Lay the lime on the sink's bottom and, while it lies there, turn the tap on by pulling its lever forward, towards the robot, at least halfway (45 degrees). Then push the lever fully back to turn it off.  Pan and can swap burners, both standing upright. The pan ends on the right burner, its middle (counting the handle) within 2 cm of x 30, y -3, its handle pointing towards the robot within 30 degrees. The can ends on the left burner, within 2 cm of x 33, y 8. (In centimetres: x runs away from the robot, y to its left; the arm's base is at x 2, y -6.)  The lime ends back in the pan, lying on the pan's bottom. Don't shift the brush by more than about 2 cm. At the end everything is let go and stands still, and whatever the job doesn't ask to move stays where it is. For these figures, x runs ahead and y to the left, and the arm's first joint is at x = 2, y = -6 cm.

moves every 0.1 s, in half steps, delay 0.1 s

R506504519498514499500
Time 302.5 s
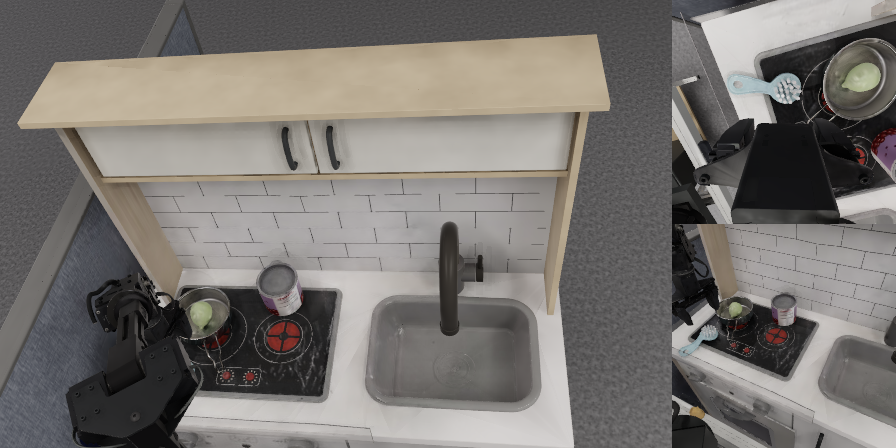C549 R410703368496600508462506408052

R509504541497530501500
R513510572494560500494
R517516597492584499494
R518524601492580497500
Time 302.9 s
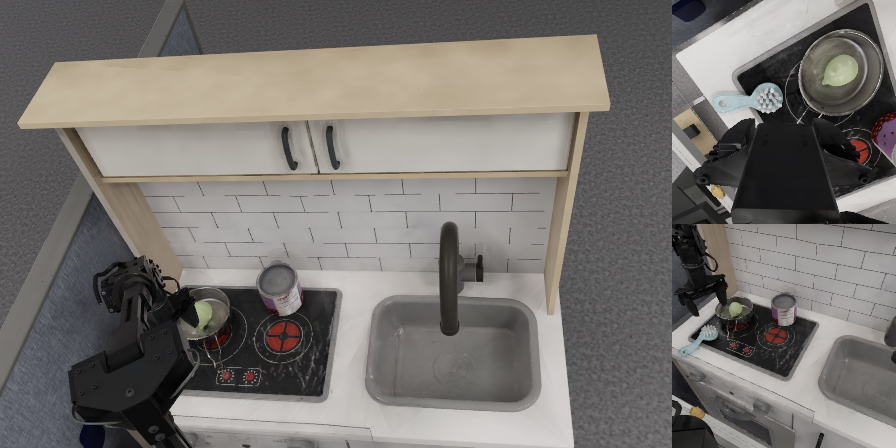C549 R411703377498600506436503423048

R518530595493574495500
R513528566495548496500
R508526537497524497500
R503512516500510500500
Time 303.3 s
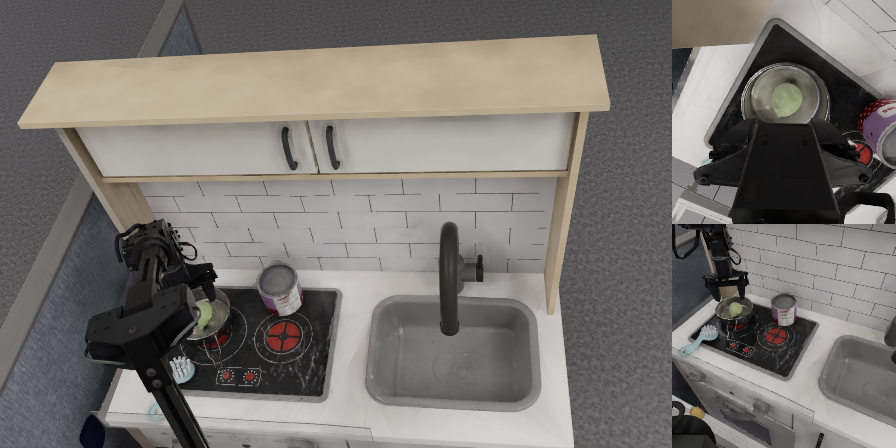C549 R413709393501600501410502457047

R496502505
R499498504
R501498504
R501498504
R501498504
R501498504
R501498504
R501498504
hold
R497518501
R496536501
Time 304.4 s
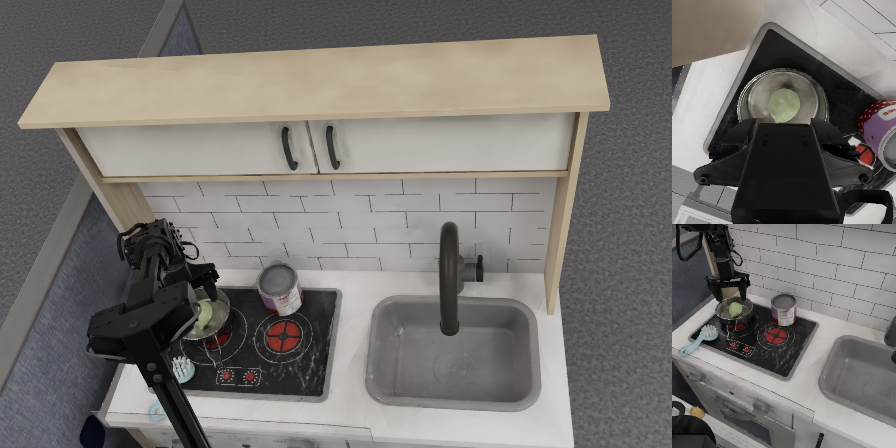C549 R413710394502600501409502460047

R496558494498502499500
R495572490
R499554489
R499532489
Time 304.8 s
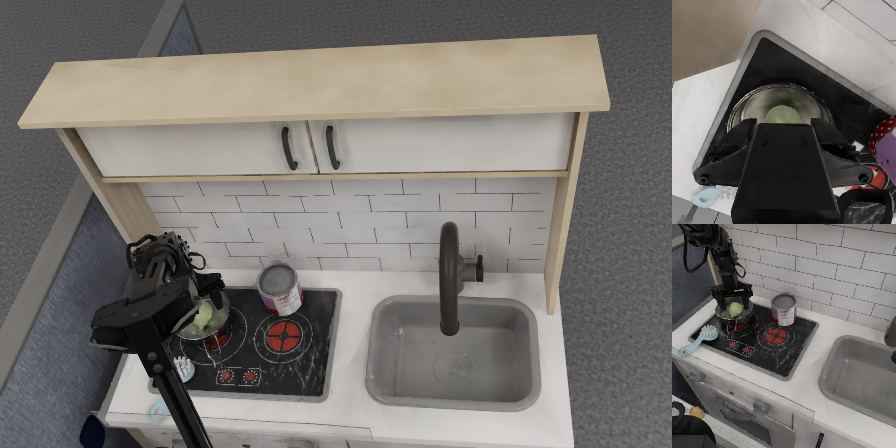C549 R413719395501600502408502461047

R497510497500500500460
R498500499500502500460
R498500499500500500469
R498502499500500500469
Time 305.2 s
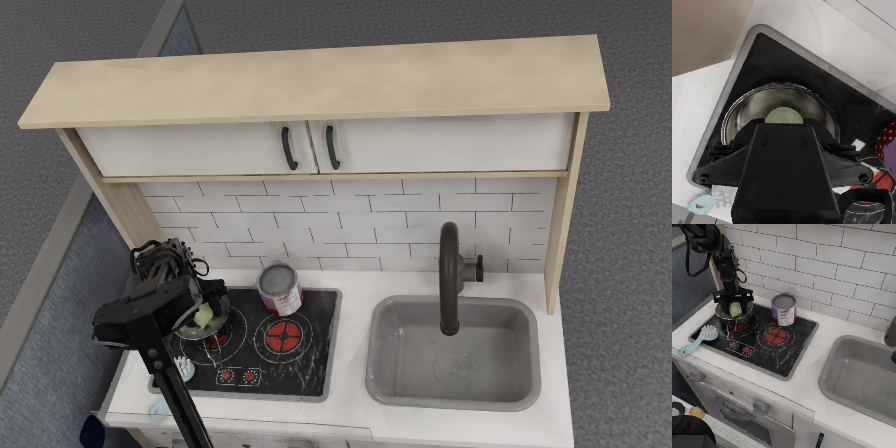C549 R413721395501600502407502462033

R499504497500500500469
R499504497
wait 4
R495476502
R493450508
